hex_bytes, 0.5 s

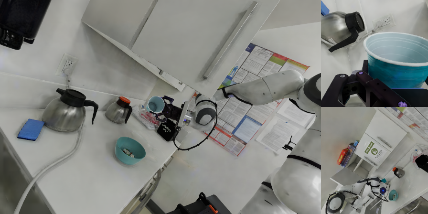R 24 121 696, -98 19 -1, -18 -91 38, 79. Camera 431, 10 15 98, 85 -53 0

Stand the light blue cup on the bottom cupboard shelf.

97BAE275871C7F9C751CC
